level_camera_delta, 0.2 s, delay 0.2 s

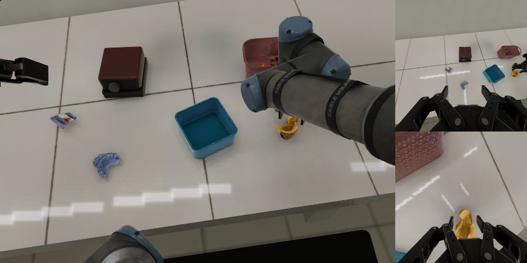R 226 833 525, 13 98 -15, 86 -19 -48, 64. L -346 445 380, 2 88 47, 100 -2 -2, 88. Camera 866, -6 86 51, 100 6 0

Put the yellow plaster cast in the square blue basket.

R501504499500500500461
